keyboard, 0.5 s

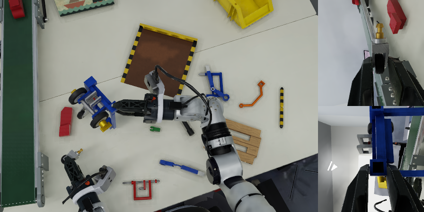R -96 758 267, -100 -10 2, -10 99 4, 18. L -222 865 162, -51 16 85, 8 99 -14, 17. Camera 947, 0 94 34, 100 0 0

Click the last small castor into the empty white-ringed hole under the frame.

R> s1 x18 L> d14 f5 w8 i2 q1 j1 x17
